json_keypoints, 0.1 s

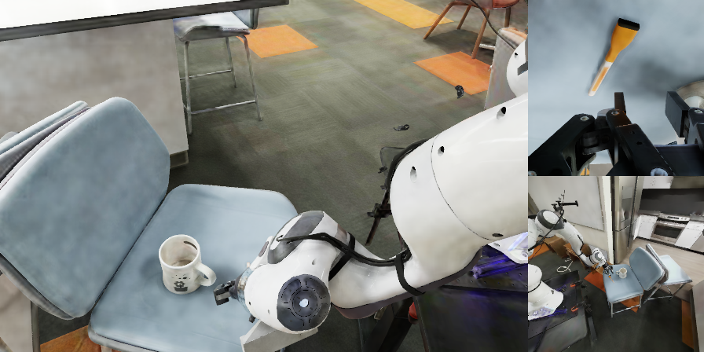R 536 121 65, 30 -53 -79, 88 47 2, 40. Camera 480 529 749, 3 -74 -67, -100 -8 4
{"arm": {"points": [499.8, 185.0, 160.0, 509.7, 107.2, 64.3, 562.5, 135.5, 65.6]}}

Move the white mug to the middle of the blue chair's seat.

{"arm": {"points": [503.8, 168.9, 186.5, 529.5, 96.9, 89.2, 573.8, 137.7, 89.3]}}
